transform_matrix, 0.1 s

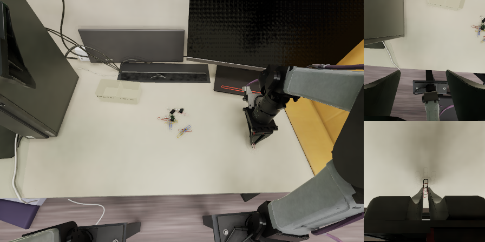R 255 -291 27, -6 -1 -100, 0 -100 1, 8. L 270 274 323, 49 2 -87, 2 -100 -1, 87. Camera 57 -5 544, 48 -8 -87, -7 -100 5
right matrix: 0.998 -0.001 -0.056 0.255 -0.002 -1.000 -0.010 -0.291 -0.056 0.010 -0.998 0.027; gripper: 0.008
left matrix: 0.874 0.020 0.485 0.270 0.013 -1.000 0.018 0.274 0.485 -0.010 -0.874 0.323; gripper: 0.087

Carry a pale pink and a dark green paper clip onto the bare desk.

right matrix: 1.000 0.000 0.000 0.298 0.000 -1.000 0.026 -0.294 0.000 -0.026 -1.000 0.063; gripper: 0.003
left matrix: 0.874 0.020 0.486 0.270 0.012 -1.000 0.019 0.274 0.486 -0.010 -0.874 0.323
